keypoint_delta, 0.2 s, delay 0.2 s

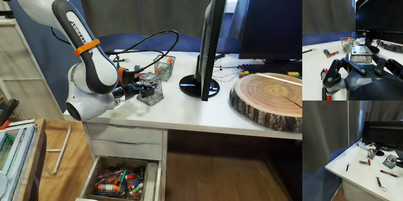R -16 400 709, 65 13 75, 76 0 -65, 88. Camera 489, -1 57 82, 100 1 0

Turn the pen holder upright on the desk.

R507513510504504498502502495
